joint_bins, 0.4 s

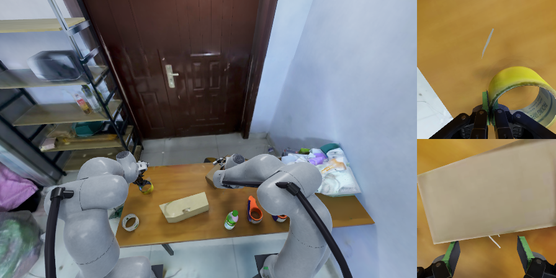R joints 30 17 -5 -137 28 168 -34, 519 -128 74, 22 18 -96, 57 -82 -3, 83. L joints 4 19 6 -130 -3 148 32, 529 442 63, 0 0 -100, -33 -94 0, 6. Camera -97 5 1118, 70 -5 -71, -8 -100 -1

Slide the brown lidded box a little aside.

147 136 112 139 123 125 161 242 136 114 132 104 128 137 141 0
